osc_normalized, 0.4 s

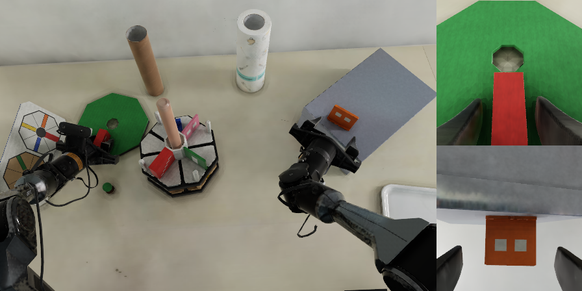R 389 -252 153, 70 -57 -42, 63 78 0, 81. L 451 336 31, 69 -23 -69, -31 -95 0, 46. Camera 70 22 865, 39 0 -92, -5 -100 -2

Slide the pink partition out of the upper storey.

[0.000, 0.000, 0.000, 0.000, 0.000, 0.000, -0.64, -0.214, 0.010, 0.236, -0.004, -0.026, 0.063, 0.45]
